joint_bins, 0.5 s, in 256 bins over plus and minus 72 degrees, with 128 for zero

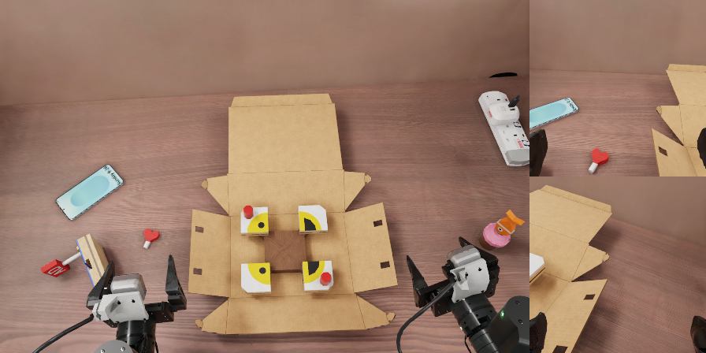R joints -17 16 8 -9 -29 -20, 247 -240 173, 94 20 -27, 25 -95 19, 88. L joints 2 1 1 -5 1 -2, 246 262 191, 100 5 -8, 5 -100 3, 97. Camera 10 55 898, 49 -1 -87, -4 -100 -1

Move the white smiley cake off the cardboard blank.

152 168 160 94 134 71 209 128 128 128 128 128 128 255
